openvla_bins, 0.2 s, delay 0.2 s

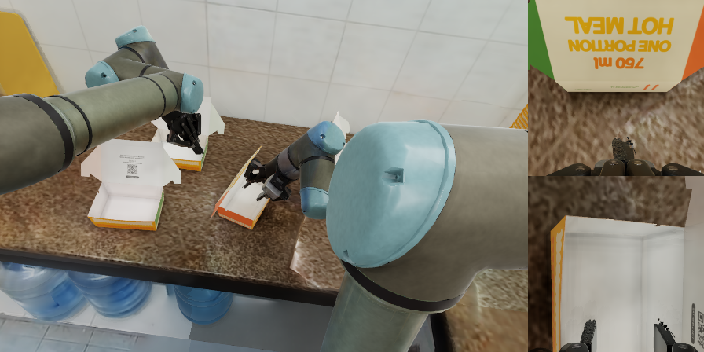R -28 40 908, -53 38 76, -73 -66 -19, 46. L -183 -71 889, 35 76 55, -42 65 -63, 1. Camera 772, 9 -66 -75

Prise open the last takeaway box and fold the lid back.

125 131 134 117 144 112 187 122 123 126 128 128 128 1
